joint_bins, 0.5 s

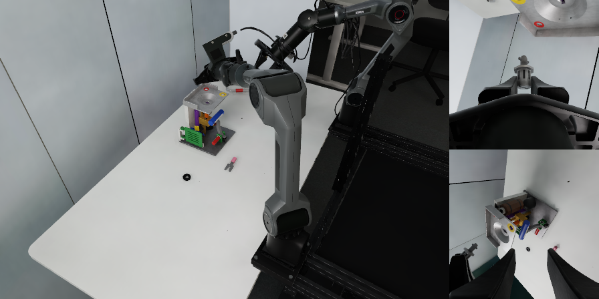R joints 10 73 -47 32 36 52, 313 -186 248, 50 41 -76, -72 -29 -63, 37. L joints -39 107 -76 1 -2 -18, 426 -60 295, 69 -59 -41, 53 81 -26, 17. Camera -106 758 851, 37 -63 -69, -86 -51 0

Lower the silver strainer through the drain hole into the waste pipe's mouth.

147 123 152 37 65 120 95 135 149 86 98 196 212 0
